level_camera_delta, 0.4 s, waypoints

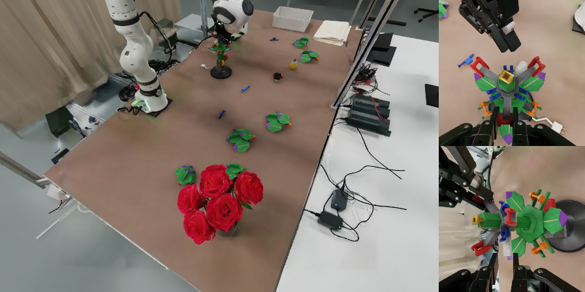R -21 588 1255, -39 68 62, 55 72 -43, 24. L -6 587 1368, -7 85 -51, -99 0 14, 19. Camera 866, -2 80 60, 100 3 0

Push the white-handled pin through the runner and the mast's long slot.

R500499499499500500501 L500504500500500500481
